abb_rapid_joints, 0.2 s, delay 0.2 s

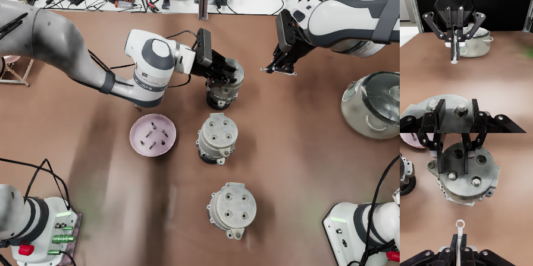R joints 31 1 -6 -129 29 138 -87, 486 -225 224, 3 37 -93, 100 1 3, 7. L joints 9 59 -71 -109 -45 179 109, 471 -96 205, 2 -91 -42, -100 -1 -1, 41. Camera -2 20 838, 37 -1 -93, 2 -100 2
T_ROB_R: MoveAbsJ [31.2,0.8,-5.7,-129.3,29.1,138.0,-87.2], vmax, fine, tool0;
T_ROB_R: g_MoveTo 7.3;
T_ROB_L: MoveAbsJ [8.9,59.0,-71.3,-109.1,-44.5,179.0,109.0], vmax, fine, tool0;
T_ROB_L: g_MoveTo 41.4;

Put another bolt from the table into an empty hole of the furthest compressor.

T_ROB_R: g_MoveTo 0.0;
T_ROB_L: MoveAbsJ [16.0,43.6,-71.1,-115.6,-47.7,169.9,95.1], vmax, fine, tool0;
T_ROB_L: g_MoveTo 41.3;
